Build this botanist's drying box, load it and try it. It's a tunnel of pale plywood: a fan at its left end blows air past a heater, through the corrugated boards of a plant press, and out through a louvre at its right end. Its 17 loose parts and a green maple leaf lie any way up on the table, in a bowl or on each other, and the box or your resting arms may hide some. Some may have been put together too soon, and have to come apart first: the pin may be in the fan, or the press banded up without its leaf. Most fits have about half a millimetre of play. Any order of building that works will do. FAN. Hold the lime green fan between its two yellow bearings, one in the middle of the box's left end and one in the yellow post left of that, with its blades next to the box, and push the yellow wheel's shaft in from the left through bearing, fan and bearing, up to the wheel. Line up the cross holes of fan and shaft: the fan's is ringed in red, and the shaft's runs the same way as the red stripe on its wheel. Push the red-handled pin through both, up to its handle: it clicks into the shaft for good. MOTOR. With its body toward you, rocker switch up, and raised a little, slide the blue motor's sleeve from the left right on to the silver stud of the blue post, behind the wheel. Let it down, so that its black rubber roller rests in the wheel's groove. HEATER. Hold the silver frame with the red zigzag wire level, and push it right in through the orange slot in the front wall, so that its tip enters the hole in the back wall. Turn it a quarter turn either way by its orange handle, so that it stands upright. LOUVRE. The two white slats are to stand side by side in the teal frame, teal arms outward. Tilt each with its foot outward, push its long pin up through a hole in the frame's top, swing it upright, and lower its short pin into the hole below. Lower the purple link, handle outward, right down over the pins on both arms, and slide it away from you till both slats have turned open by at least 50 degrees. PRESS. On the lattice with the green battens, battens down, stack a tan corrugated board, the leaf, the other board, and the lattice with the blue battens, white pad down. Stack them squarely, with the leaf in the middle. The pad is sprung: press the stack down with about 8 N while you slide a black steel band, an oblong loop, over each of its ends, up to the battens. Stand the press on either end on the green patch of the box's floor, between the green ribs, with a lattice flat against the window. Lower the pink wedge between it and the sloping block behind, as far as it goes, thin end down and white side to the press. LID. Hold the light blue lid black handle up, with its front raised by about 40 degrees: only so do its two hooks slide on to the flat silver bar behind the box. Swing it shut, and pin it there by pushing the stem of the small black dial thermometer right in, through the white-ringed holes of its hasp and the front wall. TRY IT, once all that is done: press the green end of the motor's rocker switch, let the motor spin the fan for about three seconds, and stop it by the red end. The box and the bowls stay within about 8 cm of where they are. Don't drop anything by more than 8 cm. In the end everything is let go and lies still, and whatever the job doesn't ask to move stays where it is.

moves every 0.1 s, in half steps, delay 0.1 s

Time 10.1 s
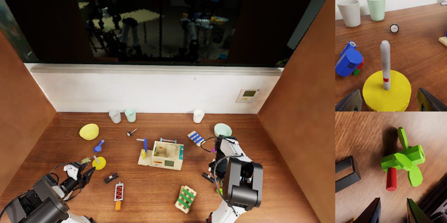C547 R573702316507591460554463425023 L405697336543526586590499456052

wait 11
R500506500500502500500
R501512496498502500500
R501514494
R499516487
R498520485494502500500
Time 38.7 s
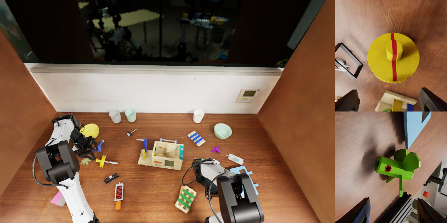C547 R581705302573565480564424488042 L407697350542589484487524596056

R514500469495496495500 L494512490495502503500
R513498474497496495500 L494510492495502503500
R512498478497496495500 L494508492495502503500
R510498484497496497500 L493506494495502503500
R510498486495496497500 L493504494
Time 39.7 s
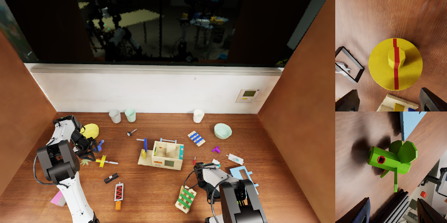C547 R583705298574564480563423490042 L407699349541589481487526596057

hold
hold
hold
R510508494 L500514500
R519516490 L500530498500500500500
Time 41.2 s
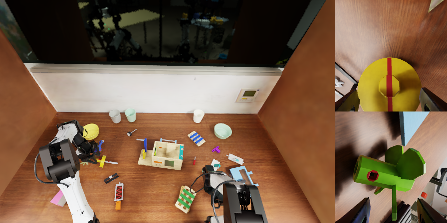C547 R590711295575563480563423489042 L407708349541589481487526596057

R504504499 L501512496
L501508496
L501508496
L501508496
L501508496
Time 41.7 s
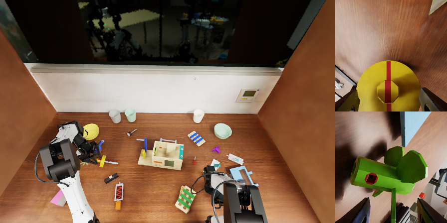C547 R591711295575563480563423491042 L407709349541589481487527596057

L501504496
hold
hold
R500500500500500500460 L500500500500500500460
R500500500500500500460 L500500500500500500460
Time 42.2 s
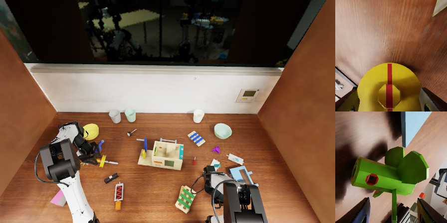C547 R591712295575563480563423491018 L407709348541589480487527595036

R500500500502500500483 L500500500500500500474
L500500500500500500491
L500500500500500500492
L500500500500500500492
hold
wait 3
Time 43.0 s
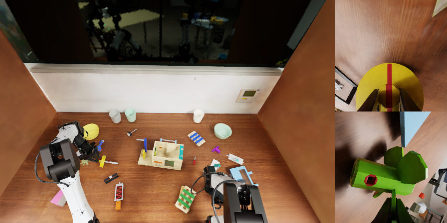C547 R591712295575563480563423491003 L407709348541589480487527595018

hold
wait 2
R499478512504500501498 L496468509507500504490
R498456524506500500498 L493434519515502506490
R490426531510494502498 L497416520520502503490
R482408539515490506498 L498400524527504499490
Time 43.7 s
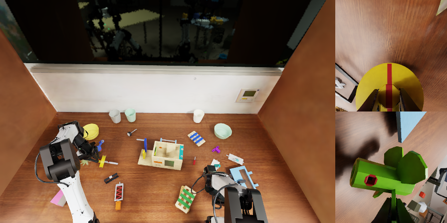C547 R591708294574564480564424491003 L407708348541589479488528595018

R470406538518488509498 L513410522529506493490
R459414541520486509498 L531426523530510487490
R455424538520488509498 L541438517527510482490
R444434539518492511498 L550444521530510481490
R433442543514492510498 L561448528532512479490
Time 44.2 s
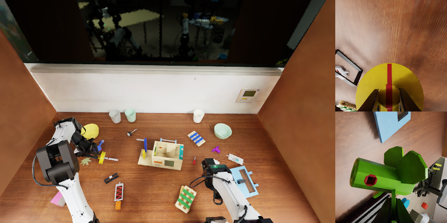C547 R584690298571570491570429494003 L410700349545588486494519598018

R426448547512494509498 L565450535537512478490
R422456546514496510498 L571454539537512476490
R421460544516498510498 L571458537535510476490
R419460543518498511498 L573460537533510475490
R440470532515502508498 L559458528528506480490
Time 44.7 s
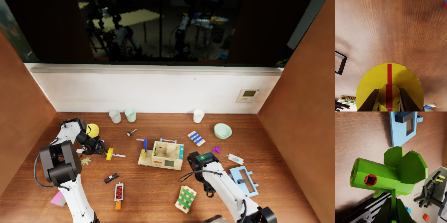C547 R569681306567574499574433498003 L421699355554584496504503600018

R438474534515502508498 L557462527528506480490
R431474536513500507498 L557466529530506481490
R419470543514498510498 L564470531531508477490
R438476532513500507498 L554466522524508479490
R436480531513500507498 L549474519524508479490
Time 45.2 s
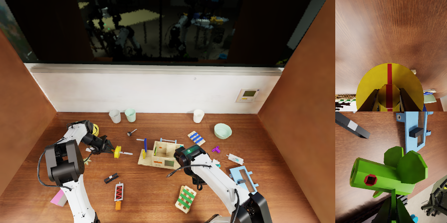C547 R556677312562578506578438496003 L430702359562579502508491599018

R429480535513498507498 L542488521524506477490
R416480545514496510498 L545498520523508475490
R438484532511498507498 L540492514518506478490
R436484531511498507498 L534490513517506482490
R429484535512498509498 L528494511515506483490
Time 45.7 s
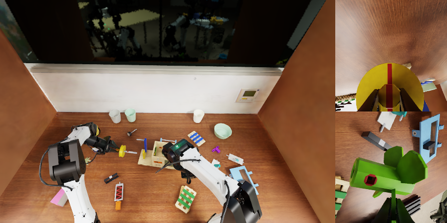C547 R544674318558581512581442495003 L434704362567574508511480597018

R415484542514496510498 L524494512514506485490
R434488531511498507498 L522494510512504486490
R432490530511498507498 L519492505507502487490
R425488534510496509498 L517488504505502489490
R413488540512494511498 L515486506505502489490
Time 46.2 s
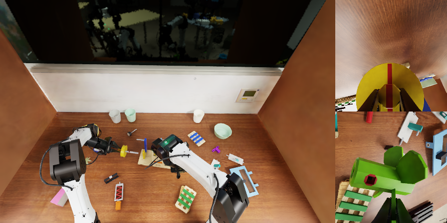C547 R531673325553583519585447494003 L436706363570571510512475596018

R433492528509496506498 L515486506505502489490
R431492528509496506498 L515486506504502491490
R423492534510496509498 L513486507504500493490
R412492537512494511498 L509488506503500495490
R433496526509496506498 L503492503
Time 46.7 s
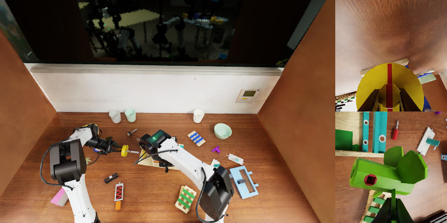C547 R516671332546585526589454495003 L438705363573568510512473596018

R429498527509496506498 L499494504
R420498531510494509498 L497496503
R408498536512492511498 L497496503
R430500525508494508498 L497498503
R431502526509494506498 L497498503
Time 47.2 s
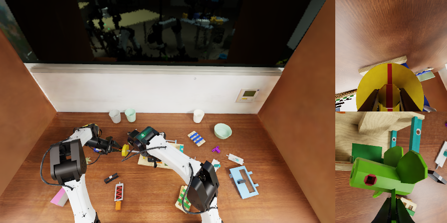C547 R502671338540586531591459497003 L438704363573567511511472595018

R422502532511492507498 L498498501
R408504536513490507498 L498498501
R430506525509490504498 L498498501
R432512524510488502498 L498498501
R425514528510486502498
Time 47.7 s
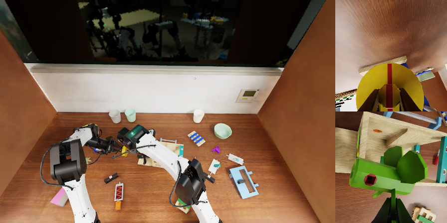C547 R491672343534587536593464499003 L438704363573567511511472595018

R418518531510484501498 L498498501
R435546519506482493498
R455564507502480486498
R469570498499480481498
R481562493502482484498
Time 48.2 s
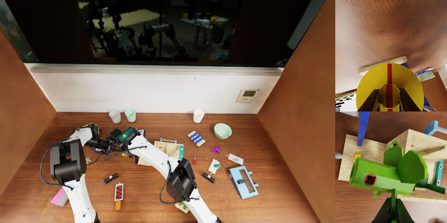C547 R478679347528586542594467506003 L438704363573567511511472595018

R485548492504482491498
R501538494502488490498
R511516499502492490498
R511502505504496493498
R511498507504498493498
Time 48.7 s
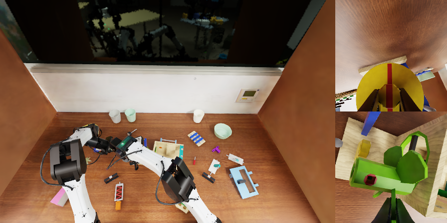C547 R478692346531586541591461514003 L438704363573567511511472595018

R509498506503498495498
R508502508503498495498
R510506509502500492498
R510502509504500493498
R512506509502500492498
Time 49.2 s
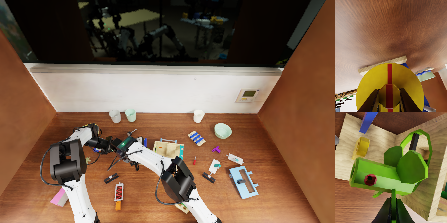C547 R478693346531586541590460515003 L438704363573567511511472595018

R515510508502500492498
R515510508500500492498
R511506507502500492498
R506502508503500495498
R505502505503500495498
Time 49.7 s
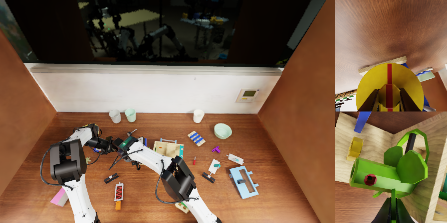C547 R480694347533586540590459515003 L438704363573567511512472595018

R505502505503500495498
R505502505503500495498
R505502505
R503504503
R501506502
R502506500
R500506500
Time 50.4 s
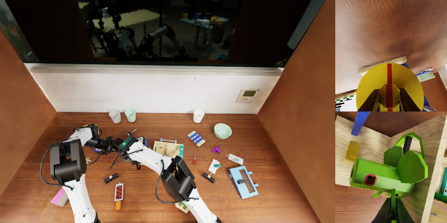C547 R480694348534584542589457514003 L438704363573567511512472595018

R500506498
R498504500
hold
hold
hold
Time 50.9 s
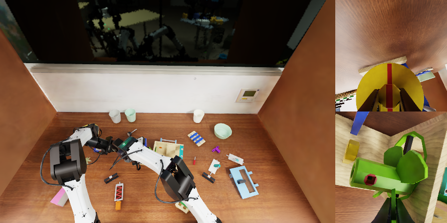C547 R480695348535584541589456514003 L438704363573567511512472595018

R501502502 L506492500
R503506503 L512486501
R505506503 L510488501
R507508504 L516490500
R505510505 L519496499
R505510503 L519500497497498497490
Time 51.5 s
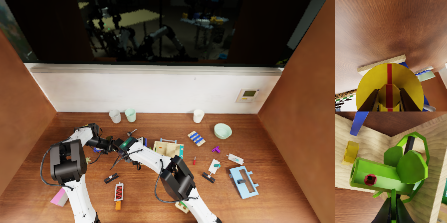C547 R481696348535584541589457514003 L439703364573568511512471595018

R507512504 L519502490
R509514506 L519504490495500497490
R507510506 L518504488
R505506505 L516504487
R501504504 L511504488495498497490
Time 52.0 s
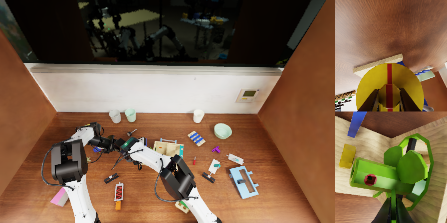C547 R481698349535584541589457514003 L441703365573568512513470595018

R501504502 L509504488495498497490
R501504502 L510504486495498497490
R501504502 L509502488
R500504502 L508500494
L505498497
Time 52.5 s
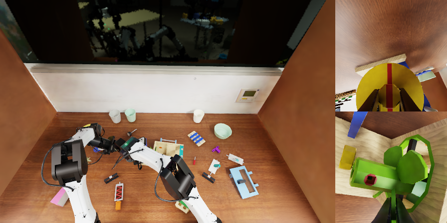C547 R481698350535584541589457514003 L442704363573568511512472595018

hold
hold
hold
R504508501 L506500500
R505514503 L508500500500502498490
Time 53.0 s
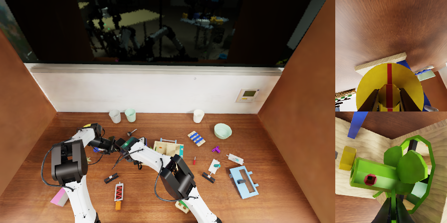C547 R481699350535584541589457514003 L442704363573567511511472595018

R506512501 L509500498
R503510503 L508500500
R503512503 L506500500
R502512507 L504502499
R502514507
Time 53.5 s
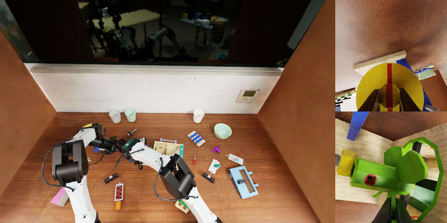C547 R482701351534584542589457514003 L444704363574567511512472595018

R500510506
R500504506
R499500504
R499496504
R499496504
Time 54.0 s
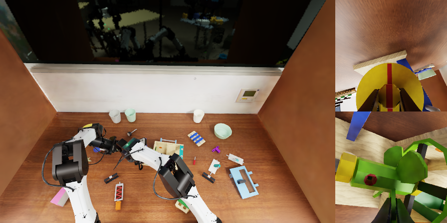C547 R482703352535584541589456514003 L444704363574566510512472595018

R499496504
R499496504
R499496504
R499496504
R497494503
R497494503
R497494503
R498496500
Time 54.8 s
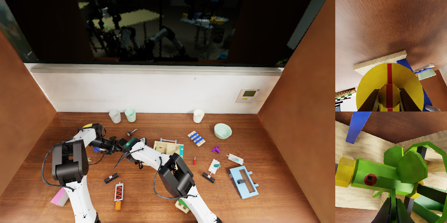C547 R482703353535584541589457514003 L444704363574566510512472595018

hold
R497498497
R497498497
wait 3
R493482494503500505498
R488466491504500507498
R492466490503500505498
R493468486
R494480492503500505498
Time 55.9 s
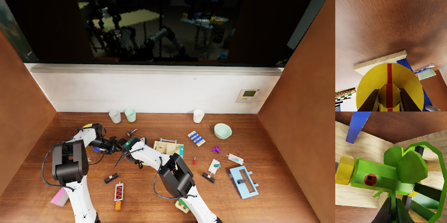C547 R482702352535584541589456514003 L444704363574566510512472595018

R495486497505500505498
R496490501505500505498
R500496500503502503498
R504500501501502502498
R506504501
R504506501500500500498
R502506499
R502504499
R502504499
R502504499
R502504499
R502504499
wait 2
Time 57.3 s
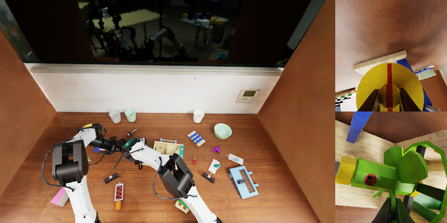C547 R482703352535584541589456514003 L444704363574566510512472595018

hold
hold
hold
hold
hold
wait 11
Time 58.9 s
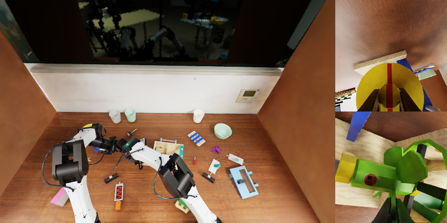C547 R482703352535584541589457514003 L444704363574566510512472595018

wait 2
L506498500
L513498499
L516498496
L517496496
L517498496
L517498496
